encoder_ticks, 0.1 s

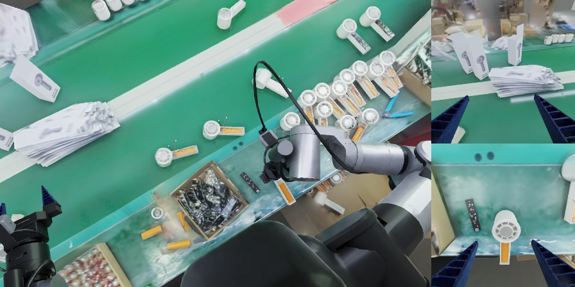R joints -9 -67 20 -141 -56 93 -36, 217 -280 114, 12 0 -99, 3 -100 1, 84. L joints 3 34 16 -115 40 35 96, 495 379 240, 96 -6 -28, -8 -99 -6, 103. Camera 173 -26 1023, 23 -14 -96, -52 -86 0
1942,1282,2274,445,1410,3107,1634,84,2086,2436,2228,736,2506,2447,3139,103

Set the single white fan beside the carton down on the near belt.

1971,1285,2281,451,1447,3074,1637,84,2086,2436,2228,736,2506,2447,3139,103
